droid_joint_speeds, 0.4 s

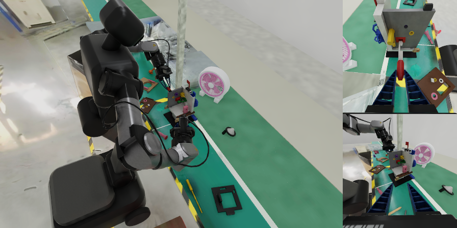R joints 24 -81 14 -104 11 -48 -41, 261 -237 196, 40 85 -33, 91 -42 3, 40. L joints -23 53 -22 -96 -86 -67 -23, 356 146 133, 8 -70 -71, -99 -12 0, 20. Camera -130 -892 1081, 31 62 -73, 90 -43 1

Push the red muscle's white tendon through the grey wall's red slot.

[0.00, 0.00, 0.00, 0.00, 0.00, 0.00, 0.00, 0.60, -0.03, -0.04, -0.04, -0.03, -0.06, 0.03, -0.08, 1.00]
